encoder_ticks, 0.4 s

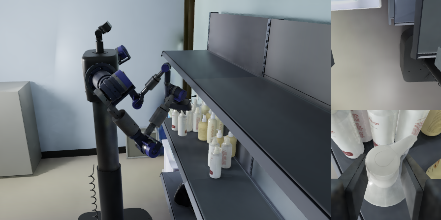R joints 126 -97 -99 -100 24 95 -21, 447 32 185, 35 62 -70, 87 -49 0, 26. L joints 59 82 -92 -109 -13 139 -18, 408 470 97, -1 -1 -100, -3 -100 1, 90. Camera 85 -1766 870, 13 93 -34, 99 -14 0
3482,944,919,907,2319,3130,1806,26,2723,2984,1005,810,1898,3635,1842,90

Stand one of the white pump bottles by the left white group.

3540,918,864,1012,2303,3064,1848,0,2723,2984,1005,810,1898,3635,1842,90
